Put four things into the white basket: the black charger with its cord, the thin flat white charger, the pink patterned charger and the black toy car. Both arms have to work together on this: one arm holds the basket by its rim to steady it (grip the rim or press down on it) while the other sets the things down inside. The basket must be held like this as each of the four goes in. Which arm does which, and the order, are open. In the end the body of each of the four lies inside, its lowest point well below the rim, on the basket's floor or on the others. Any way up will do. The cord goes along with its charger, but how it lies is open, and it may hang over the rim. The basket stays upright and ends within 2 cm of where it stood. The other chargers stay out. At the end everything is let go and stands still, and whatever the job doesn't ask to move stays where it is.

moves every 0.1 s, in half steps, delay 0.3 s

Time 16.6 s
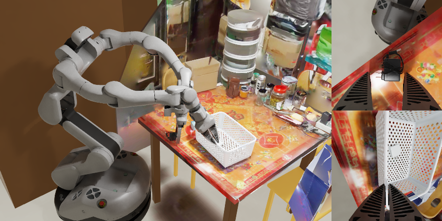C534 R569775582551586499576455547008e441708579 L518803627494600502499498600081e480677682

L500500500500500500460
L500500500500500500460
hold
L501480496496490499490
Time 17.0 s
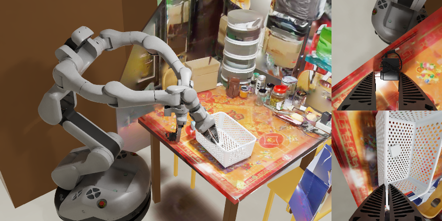C534 R569775582551586499576455547008e441708579 L518803627494600502498498600064e480677683

L503460490492482501490
L510428481486468503490
L519408476482460502490
L532396476477456502490
L542392476475452503490
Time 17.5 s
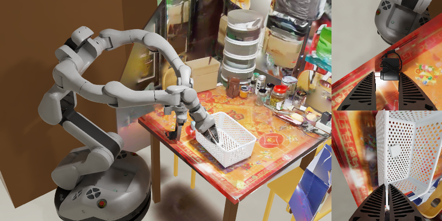C534 R569775582551586499576455547008e441708579 L518799627494600499490500599064e481672687

L556396479476450505490
L563400481478450504490
L575412483477450502490
L583420482475452503490
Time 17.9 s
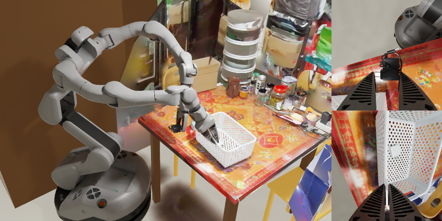C534 R569775582551586499576455547008e441708579 L524781623494598483459513590064e481660699

L592438483476452505490
L602450482476450505490
L604476481478450504490
L604496481479450506490e518542502
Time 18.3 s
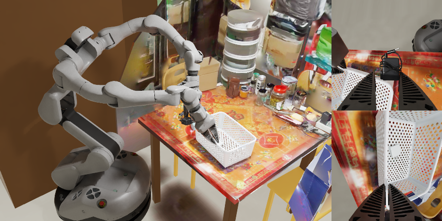C534 R569775582551586499576455547008e441708579 L539765620500594467431524568064e481656707

L598522477479452506490e521556494
L595550480479450506490
L578568474477450508490
L565574468477452508490
